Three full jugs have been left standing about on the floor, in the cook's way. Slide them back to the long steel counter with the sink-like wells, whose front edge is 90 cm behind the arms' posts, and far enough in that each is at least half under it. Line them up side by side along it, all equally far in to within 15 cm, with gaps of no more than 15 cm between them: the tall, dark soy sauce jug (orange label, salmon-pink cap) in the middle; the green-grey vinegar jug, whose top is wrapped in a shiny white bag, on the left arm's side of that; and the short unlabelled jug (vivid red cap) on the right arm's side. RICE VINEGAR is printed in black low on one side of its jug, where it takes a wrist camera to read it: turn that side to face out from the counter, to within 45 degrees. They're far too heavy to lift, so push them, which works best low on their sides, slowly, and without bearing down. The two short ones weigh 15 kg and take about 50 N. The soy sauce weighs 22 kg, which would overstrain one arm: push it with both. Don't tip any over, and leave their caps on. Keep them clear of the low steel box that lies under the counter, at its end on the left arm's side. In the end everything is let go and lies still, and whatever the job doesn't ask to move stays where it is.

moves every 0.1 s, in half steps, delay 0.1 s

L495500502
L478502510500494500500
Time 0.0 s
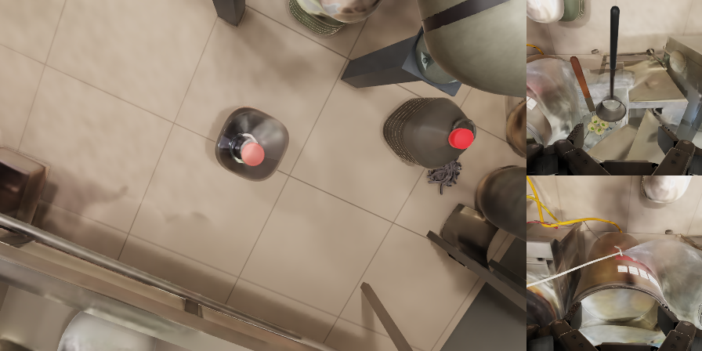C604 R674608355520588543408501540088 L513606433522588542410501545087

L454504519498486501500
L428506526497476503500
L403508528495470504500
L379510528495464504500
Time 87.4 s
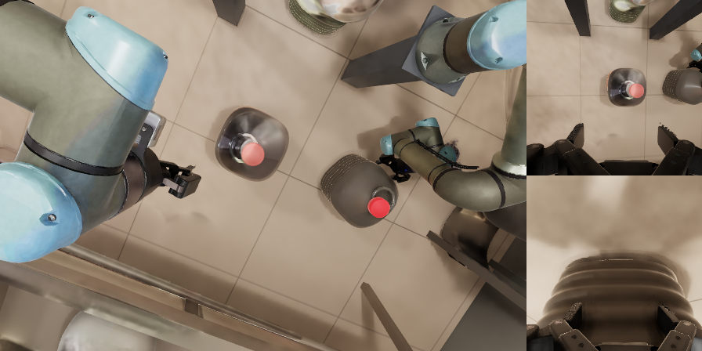C604 R648855167457583465564501423087 L465639222511599495590488457087

R507504506
R506504504
R498494495498502501500
R496488486496502502500
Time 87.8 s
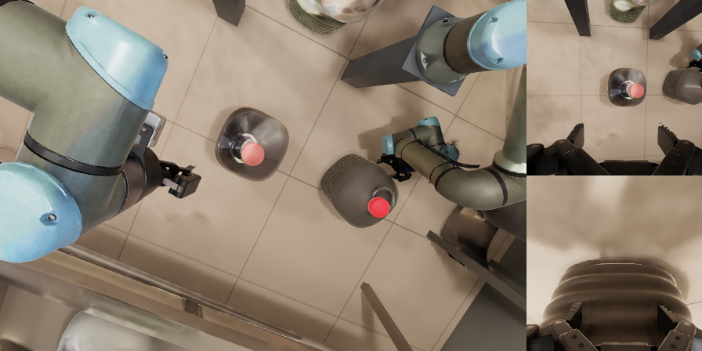C604 R649855168457583465564501423087 L465639222511599495590488457087

R494486483
R496486482
R496490486
R495494489
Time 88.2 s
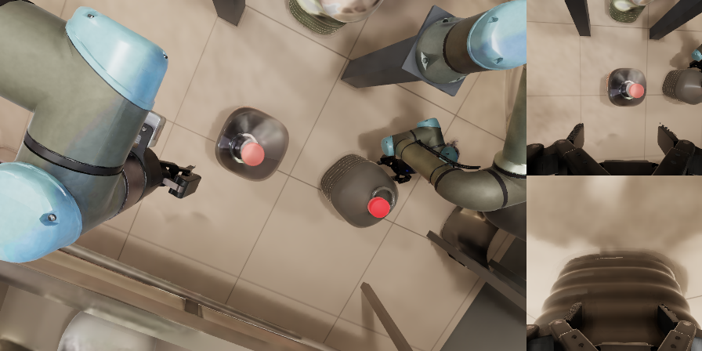C604 R648853166456583464564501423087 L465639222511599495590488457087

R492494486
R491492484
R488490483
R486492478
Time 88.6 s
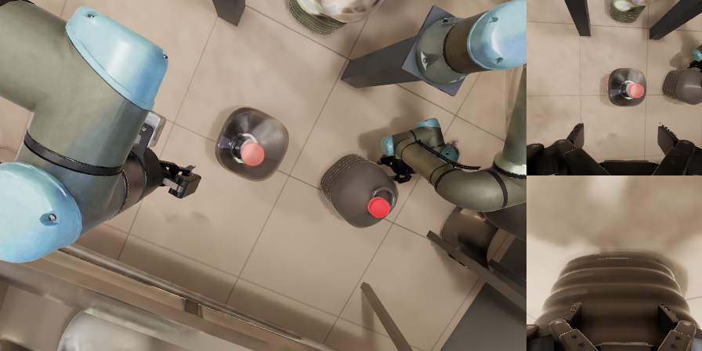C604 R648854166457583465564501423088 L465639222511599495590488457087

R486488478
R485488476
R486486473494502501500
R483486472495502502500
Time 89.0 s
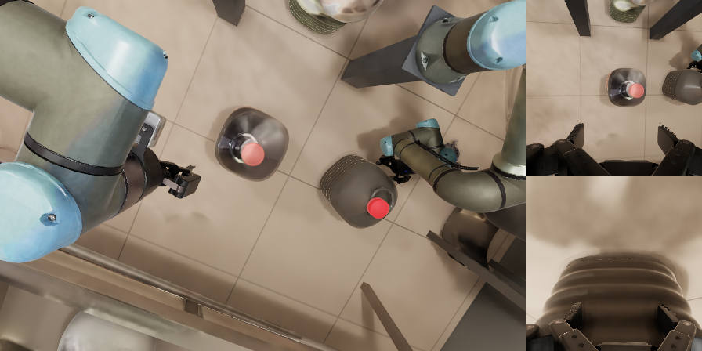C604 R647854166457583465564502423088 L465639222511599495590488457087

R500500500500500500500
R500500500
R509506505
R505504502
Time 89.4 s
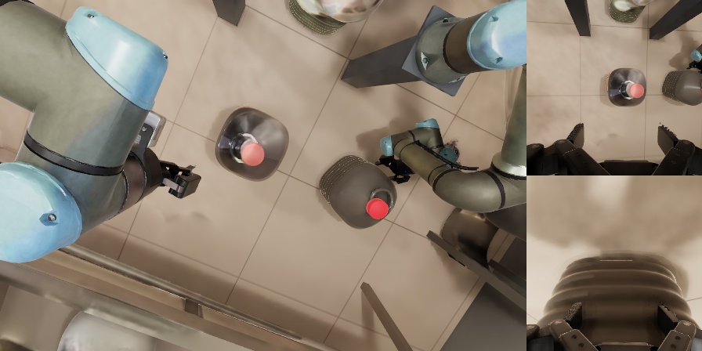C604 R647854166457583465564502423087 L465639222511599495590488457087

R505502502
R498494495496500502500
R495490489494502501500
R493488485494502501500
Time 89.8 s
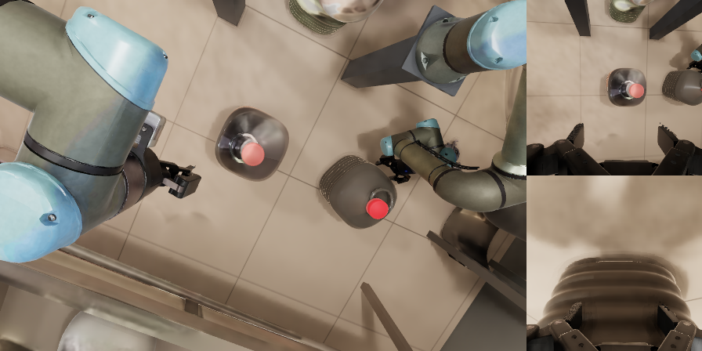C604 R648854166456583464564501423087 L465639222511599495590488457087

R494490487
R494492487
R496490486
R493490484
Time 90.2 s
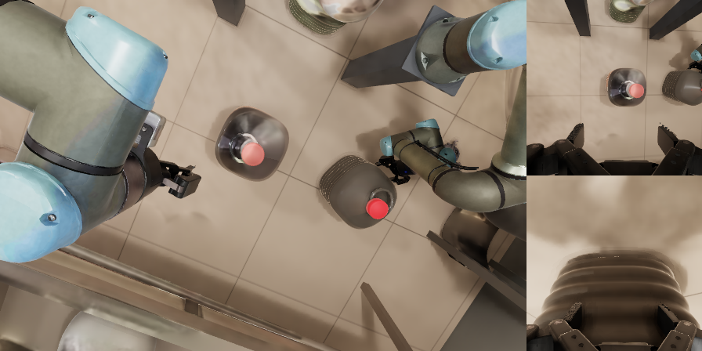C604 R647853165456582464564500423088 L465639222511599495590488457087

R492488482
R490488478
R487486471
R484486470
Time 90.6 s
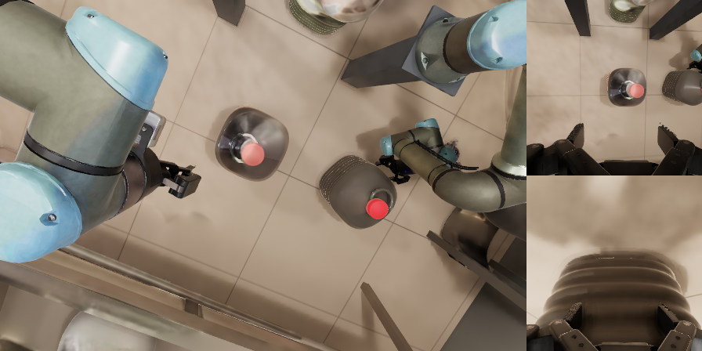C604 R647853166456582464564501423088 L465639222511599495590488457087

R487486471
R484486470
R500500500500500500500
R500500500
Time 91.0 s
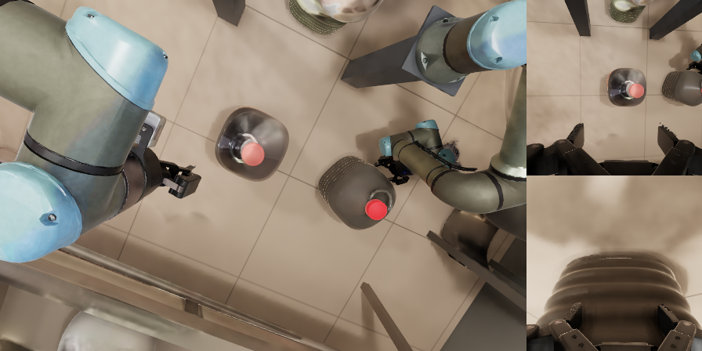C604 R645853164457583465564501423088 L465639222511599495590488457087

R507502506
R503500503
hold
R498494495498500501500
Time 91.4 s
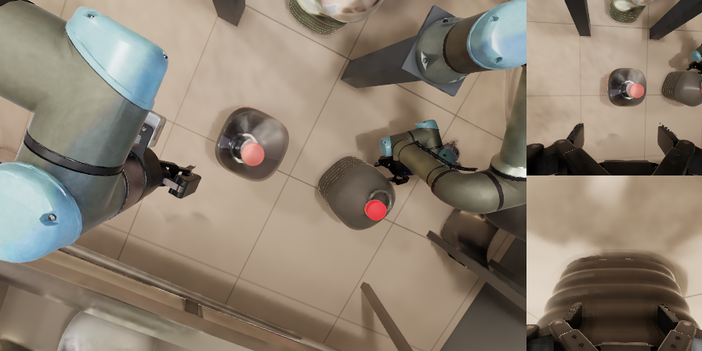C604 R646853165456583465564501423087 L465639222511599495590488457087

R493490490496500500500
R493488485
R494488487
R494490487
R493488484
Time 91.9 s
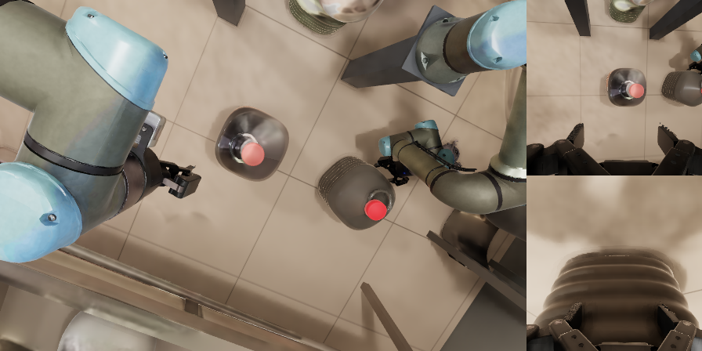C604 R645852164457583464565500424088 L465639222511599495590488457087

R492488482
R488488479
R488486474
R483486472
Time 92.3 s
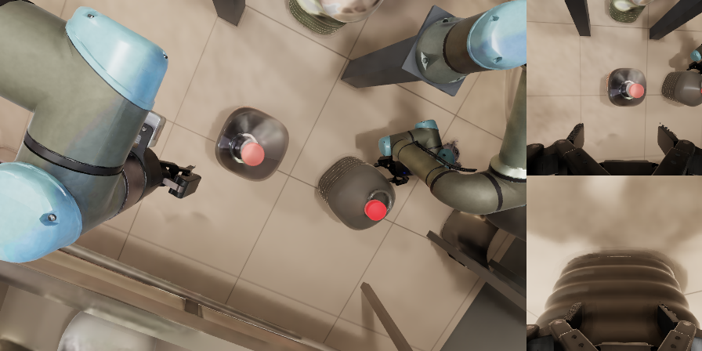C604 R645852164457583464565500424087 L465639222511599495590488457087

R500500500500500500500
R500500500
R506502504
hold
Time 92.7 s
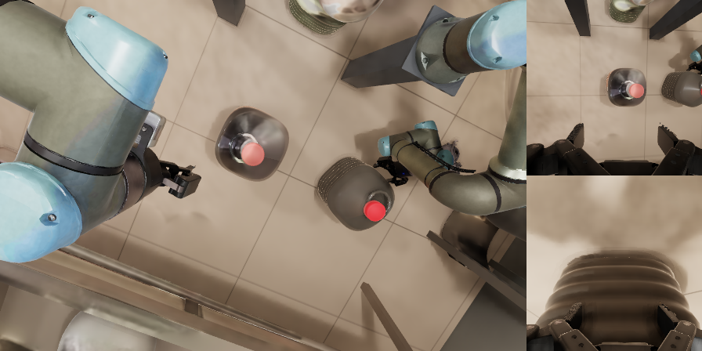C604 R644852164457583464565501424087 L465639222511599495590488457087

hold
R498492495498502501500
R496488486496502502500
R495484485
R496486482
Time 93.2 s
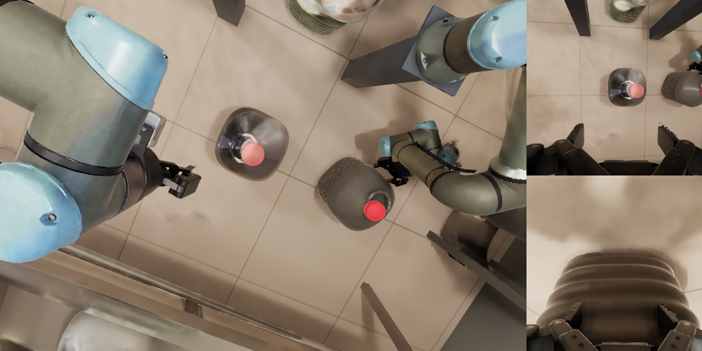C604 R644851164456582464564501423087 L465639222511599495590488457087

R494488483
R492490482
R491488480
R490486478
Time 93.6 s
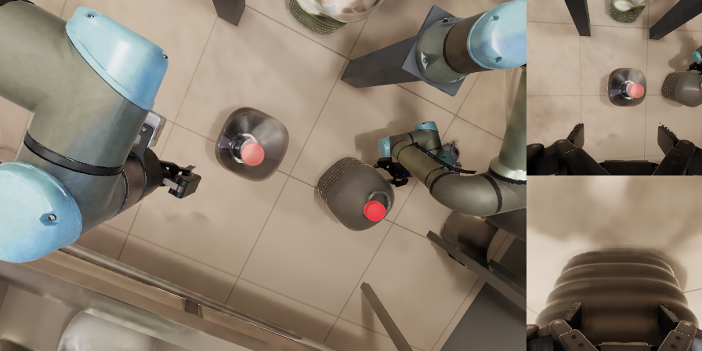C604 R644851163457583464565501424088 L465639222511599495590488457087

R488486479
R488486479
R487486477
R487486477
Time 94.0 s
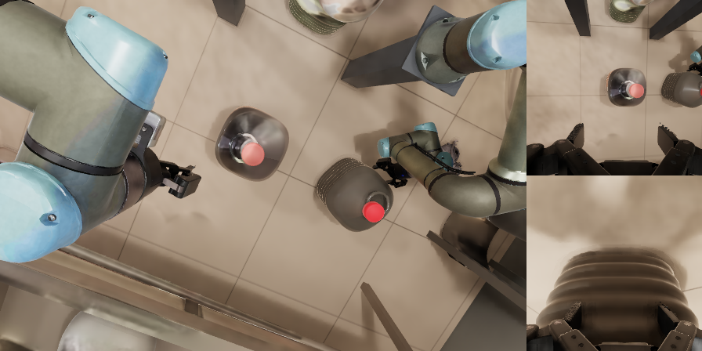C604 R643850162457583464565501424088 L465639222511599495590488457087

R487486477
R487484477
R488484479
R485482472
